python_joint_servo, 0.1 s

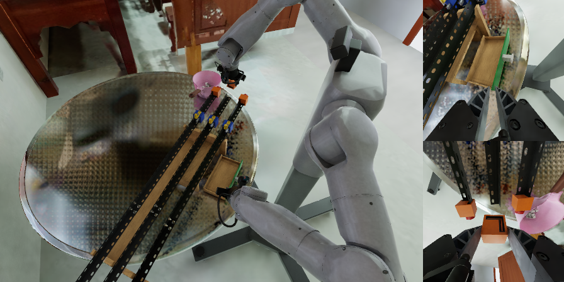R joints 35 -78 -80 -92 70 30 35, 439 -282 183, 5 -35 -93, 99 -7 8, 40. L joints -23 26 69 -128 -2 11 -26, 237 233 83, 41 -42 -81, -91 -28 -32, 10. Camera 120 640 940, 26 -56 -78, -91 -42 0
right.servo_j([0.618, -1.357, -1.391, -1.602, 1.216, 0.529, 0.617])
right.gripper.move(0.040)
left.servo_j([-0.397, 0.452, 1.198, -2.226, -0.032, 0.191, -0.455])
left.gripper.move(0.010)

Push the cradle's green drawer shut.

right.servo_j([0.506, -1.403, -1.427, -1.506, 1.173, 0.527, 0.635])
right.gripper.move(0.000)
left.servo_j([-0.389, 0.461, 1.329, -2.267, 0.000, 0.188, -0.330])
